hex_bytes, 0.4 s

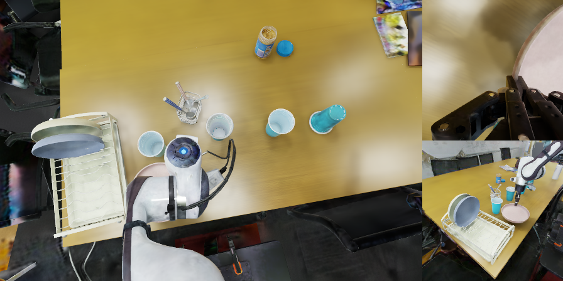R -114 770 47, -13 99 -8, -78 -15 -60, 6. Camera 864, -2 98 22, 100 2 0

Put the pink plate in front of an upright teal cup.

7E77E58D580080F7F4FF7
